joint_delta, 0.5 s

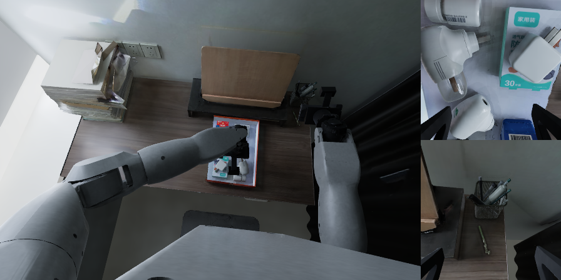R joints 6 -8 -1 97 0 -39 -1, 595 -297 234, 79 -10 -61, -1 -99 15, 89. L joints 29 25 -74 -83 -63 -27 69, 416 1 87, 0 -1 -100, -5 100 -1, 77. Torso joints -61. Base. Head 5 69. Camera 155 64 945, 35 4 -94, 10 -99 -1

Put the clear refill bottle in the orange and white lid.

L546621423443398341333501 E500501
